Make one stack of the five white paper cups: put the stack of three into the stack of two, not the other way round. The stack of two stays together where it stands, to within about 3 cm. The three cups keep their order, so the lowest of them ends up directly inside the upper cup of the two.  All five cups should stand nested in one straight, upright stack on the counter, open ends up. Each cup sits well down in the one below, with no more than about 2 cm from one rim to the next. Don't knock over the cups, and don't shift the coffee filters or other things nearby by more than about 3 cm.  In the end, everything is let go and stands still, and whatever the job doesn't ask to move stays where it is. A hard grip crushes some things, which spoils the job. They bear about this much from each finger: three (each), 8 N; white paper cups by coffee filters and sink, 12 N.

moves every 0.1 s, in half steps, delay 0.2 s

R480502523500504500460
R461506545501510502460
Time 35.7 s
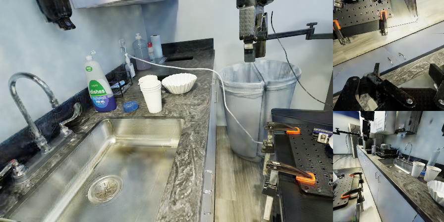C528 R543539363498597477443480420087e654449336

R444508568501514502460
R433510584503516500460
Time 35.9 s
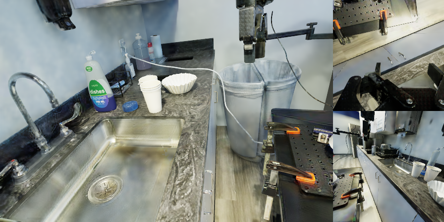C528 R542539364497597478442480421074e653448336

R428510590502518499467
R443508574502512496477
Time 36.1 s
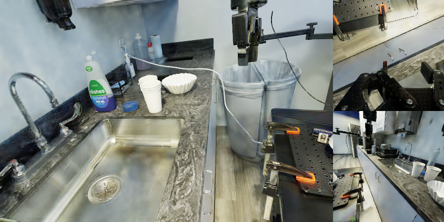C528 R538540368494597478439479423053e649446337

R441508575502512496487
R439508579503514498500
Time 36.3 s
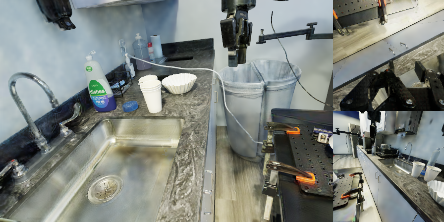C528 R534541374493597479436479426033e643443339

R433508587503516498500
R447506573503514498500
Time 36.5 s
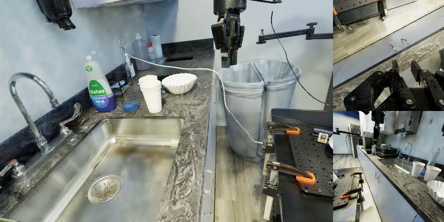C528 R530541378492598479435479427030e638440341

R444508575503514498500
R439510579503514498500
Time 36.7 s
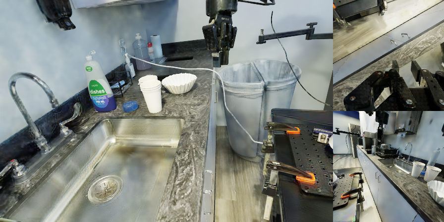C528 R526542383491598480432479430030e633439343

R433510587504516499500
R446508574503514498500
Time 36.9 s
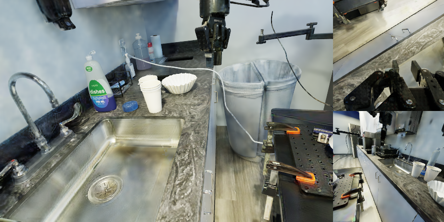C528 R522543387490598480430479431030e628437346

R444510575503514498500
R441512578503516498500
